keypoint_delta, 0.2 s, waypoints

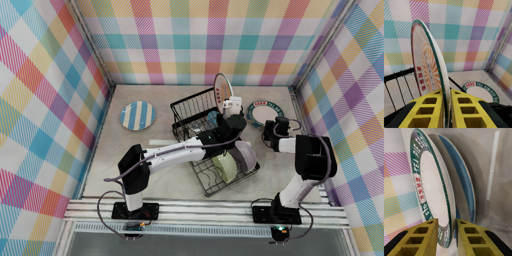R 399 913 576, 7 60 79, -7 80 -60, 19. L 156 629 488, 24 15 96, 97 -10 -23, 6. Camera 962, -1 85 53, 100 1 0

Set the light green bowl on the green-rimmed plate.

R495514461498528482499515481 L501493505486498504497495500
